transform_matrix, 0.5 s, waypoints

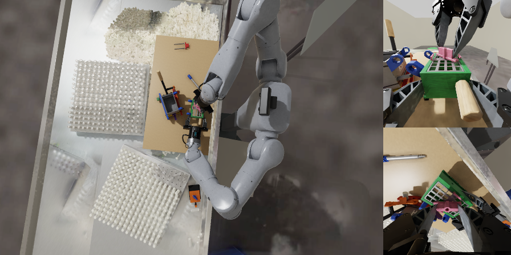R 314 -6 200, 23 19 -95, -66 75 0, 41. L 317 30 141, 0 -97 -26, -100 0 0, 70. Camera 334 175 1167, 1 -7 -100, -99 -10 0
right matrix: -0.715 -0.661 0.225 0.314 -0.632 0.750 0.195 -0.006 -0.298 -0.003 -0.955 0.200; gripper: 0.041
left matrix: -0.002 -1.000 0.002 0.317 -0.259 -0.001 -0.966 0.030 0.966 -0.003 -0.259 0.141; gripper: 0.070

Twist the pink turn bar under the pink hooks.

right matrix: -0.563 -0.804 0.189 0.315 -0.771 0.594 0.229 -0.005 -0.296 -0.017 -0.955 0.196; gripper: 0.000
left matrix: -0.004 -1.000 0.000 0.317 -0.258 0.001 -0.966 0.030 0.966 -0.004 -0.258 0.141; gripper: 0.029
